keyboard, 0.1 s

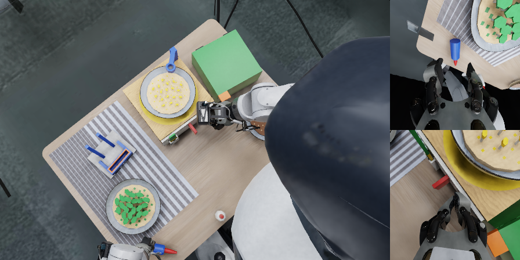R 31 1073 256, -70 71 -4, -5 1 100, 0. L -137 1040 -162, 11 99 -1, 19 -1 98, 51. Camera 1134, 0 98 20, 100 0 0

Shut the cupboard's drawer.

R> d3 r5 s1 L> a1 f13 w1
